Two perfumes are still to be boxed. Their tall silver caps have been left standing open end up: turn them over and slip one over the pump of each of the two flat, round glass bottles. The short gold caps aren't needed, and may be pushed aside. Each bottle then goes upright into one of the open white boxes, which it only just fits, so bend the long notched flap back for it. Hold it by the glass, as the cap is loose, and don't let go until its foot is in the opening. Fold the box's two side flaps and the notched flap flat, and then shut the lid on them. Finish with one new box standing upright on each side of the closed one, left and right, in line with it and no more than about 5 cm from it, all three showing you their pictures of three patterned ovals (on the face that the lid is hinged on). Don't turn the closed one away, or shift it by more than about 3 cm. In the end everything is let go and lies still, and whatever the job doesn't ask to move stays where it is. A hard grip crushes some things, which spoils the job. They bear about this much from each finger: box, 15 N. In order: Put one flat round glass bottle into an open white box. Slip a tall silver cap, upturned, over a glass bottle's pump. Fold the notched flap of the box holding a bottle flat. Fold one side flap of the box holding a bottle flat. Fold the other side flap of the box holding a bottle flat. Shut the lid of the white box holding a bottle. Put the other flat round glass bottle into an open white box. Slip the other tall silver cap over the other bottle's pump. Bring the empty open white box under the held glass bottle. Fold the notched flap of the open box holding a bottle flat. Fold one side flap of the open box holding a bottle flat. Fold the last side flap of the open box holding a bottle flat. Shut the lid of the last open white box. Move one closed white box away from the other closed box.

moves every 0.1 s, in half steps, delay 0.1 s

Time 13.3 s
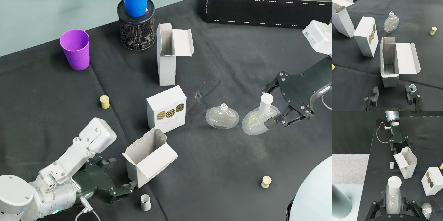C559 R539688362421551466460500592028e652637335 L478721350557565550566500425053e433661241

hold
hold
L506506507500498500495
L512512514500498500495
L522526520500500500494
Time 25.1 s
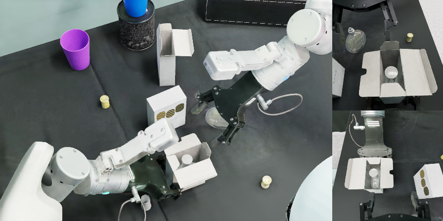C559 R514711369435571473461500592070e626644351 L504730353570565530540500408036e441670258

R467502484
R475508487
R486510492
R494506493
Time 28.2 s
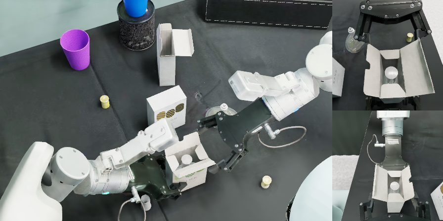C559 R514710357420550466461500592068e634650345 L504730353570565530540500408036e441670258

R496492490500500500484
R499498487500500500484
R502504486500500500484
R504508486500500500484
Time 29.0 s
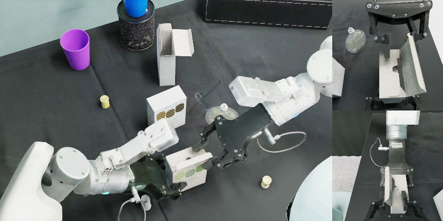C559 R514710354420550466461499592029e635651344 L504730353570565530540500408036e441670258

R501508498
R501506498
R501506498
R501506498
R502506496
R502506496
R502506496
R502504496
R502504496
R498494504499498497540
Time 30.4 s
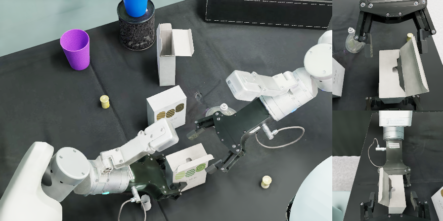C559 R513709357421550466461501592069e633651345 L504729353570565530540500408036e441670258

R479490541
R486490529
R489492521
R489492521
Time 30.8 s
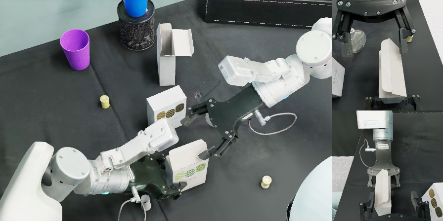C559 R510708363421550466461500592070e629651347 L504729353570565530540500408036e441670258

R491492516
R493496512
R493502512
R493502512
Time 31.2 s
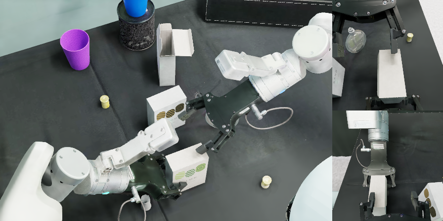C559 R509709366420550466461500592070e626652348 L504730353570565530540500408036e441670258

R494506508
R495508507
R497510503
R498508499
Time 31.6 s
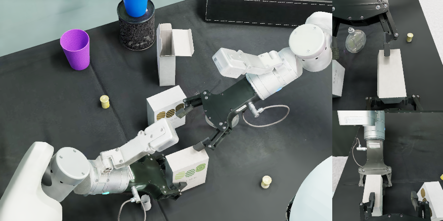C559 R508710367420550466461500592070e625652348 L504730353570565530540500408036e441670258

R501506498
R501504498
R501504498
R501504498
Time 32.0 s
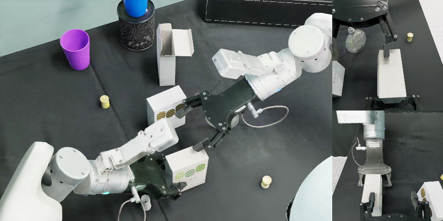C559 R508710367420549466461500592070e625652348 L504730353570565530540500408036e441670258

R501504498
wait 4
R516494504
R532486511
R566476529 L500486500
R589466546 L500472500
R600478556502516501492 L481452503
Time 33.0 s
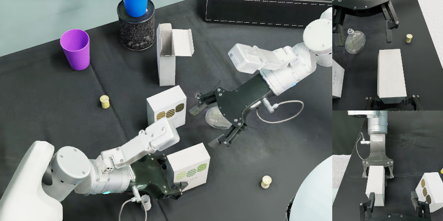C559 R520708371421550464459501591070e632650345 L504727353570564530539499408036e440669258

R602496557502528501492 L464440504
R598520545500546500489 L424456510
R592538545500562500493 L398476512
R565552527498554499495 L386500531
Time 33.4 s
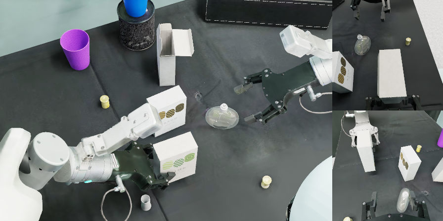C559 R539711383414550494492499600058e646647338 L492718354571564529538499408036e437665259

R538560518498544499500 L396506548501494503500
R504548506497524501500 L421518576502490501500e510484565
R487536499497508501500 L443524596500488500500e524484588
R484514502 L464532582499490502500
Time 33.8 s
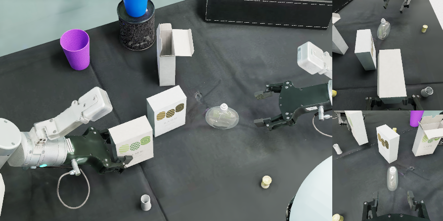C559 R542721386414550511512500599056e651647333 L476722367569564533543500410036e439663268

R493502501 L478534563499492502500
R498496504 L490536530
R498496504 L496530509
R497496503 L496520500
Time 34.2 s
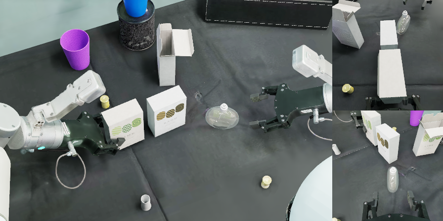C559 R542722386414550511512500599056e650648333 L473728376568564535546500411036e444662278

R497496501 L498512499
R499496502 L498506499
L498504499e495490502
L498504499e493490501
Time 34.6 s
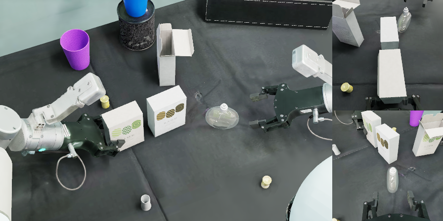C559 R542722386414550511513500599056e650648333 L474729376568564535546500411036e444663279

L493504497
L494502500
hold
hold
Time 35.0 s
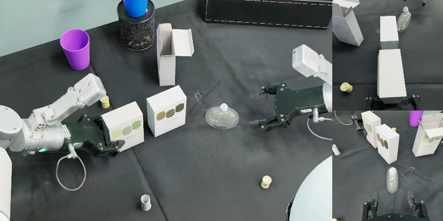C559 R542722386414550511513500599056e650648333 L473729376568565535546500411036e444662279

hold
hold
hold
L498500499500500500518
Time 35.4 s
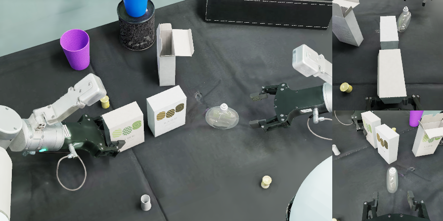C559 R542722386414550511513500599056e650648333 L473729376568565535546500411036e444662279

L498500499500500500518
L498502499500500500512
hold
hold
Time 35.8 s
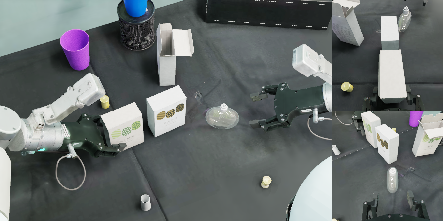C559 R542722386414550511513500599056e650648333 L473729376568565536547500412053e443661279

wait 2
L492490492
L481482488
L465466470
L455452458
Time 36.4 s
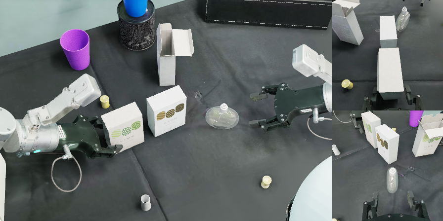C559 R542722386414550511513500599056e650648333 L470726373568565535546500411053e440660273

L467458428503494497495
L486470403504490495495
L512498382509480489494e454476340
L533510379517468481500e469468329
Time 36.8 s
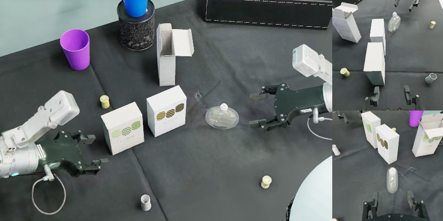C559 R542722386414550511513500599056e650648333 L467718355567556550558504418047e432655249

L548532364514462478500
L553534366515458474500
L555544393514464478500
L553554418508472482500
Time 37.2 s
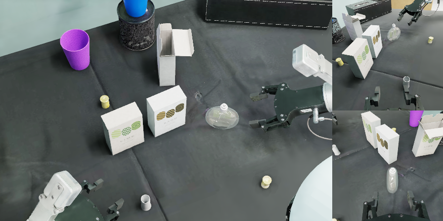C559 R542722386414550511513500599056e650648333 L475723336557539572577503437046e430651228

L544544462503484488500
L532538491500494494500
L515516506
L506506500
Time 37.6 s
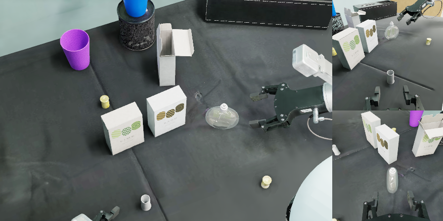C559 R542722386414550511513500599056e650648333 L481730332554534577582500443046e432654224

L500500500
hold
R493504501 L504504506
R486508503 L508508512
R470518505500502500488 L517516527500500500486
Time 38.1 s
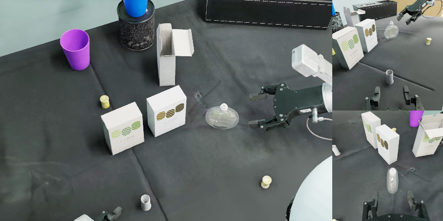C559 R540722386414550511512500599056e649649334 L482730332554534577582500443046e433656225

R460526507501504498488 L521520537500500500486
R453532504499502497492 L526520543500500500491
R454536502 L526518541
R460532503 L523512533
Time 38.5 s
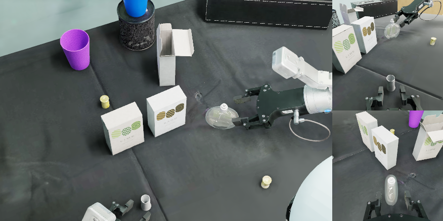C559 R530727389414550513514500599045e643653337 L487735341554534577582500442033e435663229

R470526500 L517510527
R485518500 L508506516
R494514498 L505502509
R501510498500500500460 L500502504500500500467
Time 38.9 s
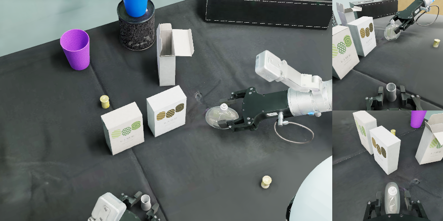C559 R527729389414550512514500599045e639656339 L489736343554534577582500442033e437666231

R501508498500500500460 L499502502500500500467
R503508499499500497469 L500500500500500500480
R502508496499500497473 L502500501500500500484
R503508497499500497473 L502500501500500500484
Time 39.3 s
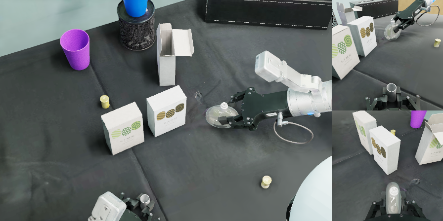C559 R527729389414549512514500599028e639656339 L489736343554534577582500443016e437666232

R503508497498500499473 L502500501500500500484
R503508497
R503508497
R503508497
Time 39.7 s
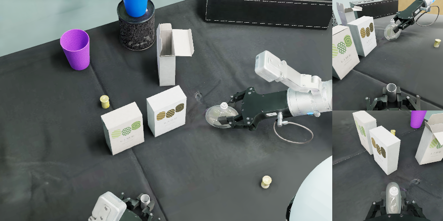C559 R527729389414549512514500599028e639656339 L489736344554534577582500443016e437666232

R503508497
R503508497
R503508497
R503506497
R503506497
R503498497 L500482500
R502488496 L500466500502502501490
R501466498 L496436505517506516490
R498444504 L494414508530512527490
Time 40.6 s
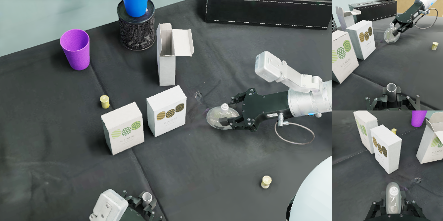C559 R528728387415551511514501599028e641654339 L490730344554534577580507441016e435663231

R496418509 L500404511545520538490
R497406507 L499408513556524549490
R496400505 L501410513559524550490
R494398504 L498410514559524550490
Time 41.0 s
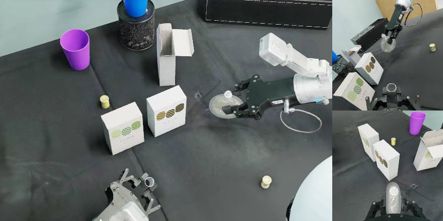C559 R528713388415551512514501599028e645649338 L491712346558523578560554440016e432657229

R490402502 L496414516561522551490
R489406500503498503490 L493414517564518550490
R478422486503492503490 L489418517567512547490
R468436478503490503490 L486420518568508545490
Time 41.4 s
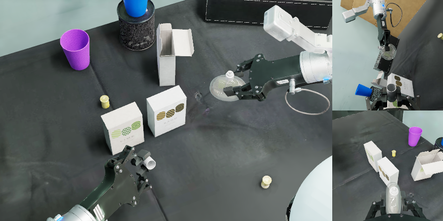C559 R526697387415551510512501599028e647644338 L490694349563508577524593471016e431654230

R451458460503486503490 L484426517568506545490
R441470450503482503490 L483426519570506544490
R433482442501478503490 L483426521570506544490
R431486441501478503490e460524523 L482426523570506544490
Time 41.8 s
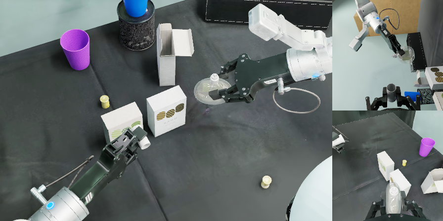C559 R516692377414550500501501600028e643645341 L488679351568491573490597522016e431656232

R432488444501480503490e457526521 L486432522569502544490
R434488445499482502490 L490440524569498544490
R439488453499484502490 L503462523569492544490e515534526
R440482462501488503490 L513478527569484544490e522544526
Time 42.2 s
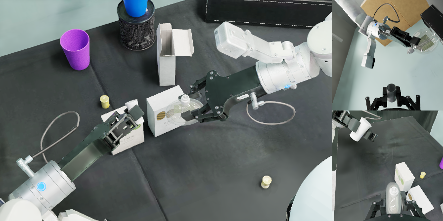C559 R503692366414550489488501599028e635649345 L487668356573479565460565565016e432660237

R451480478501494503490 L522492526568480539490
R460476486501496503490 L523498527568478539490
R474476496 L526504526556482532490
R481474499 L524506525544486525490
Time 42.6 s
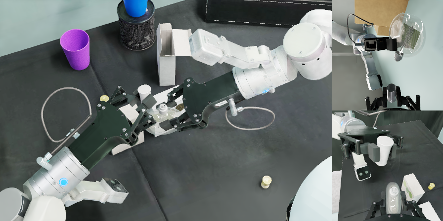C559 R495689362415550486484501599028e629650348 L494667361572468562437509577016e438669244

R490478502 L517506522525490513490
R494480504 L512506518509494504490
R497484503 L504506510
R497488501 L500502504
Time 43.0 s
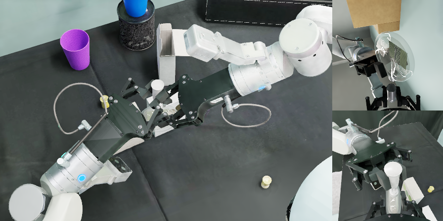C559 R495687363415550486485501599028e628649348 L496668363571466562434500576016e440672247

R497490501 L497500503
R497490501
R497490501
R498494499
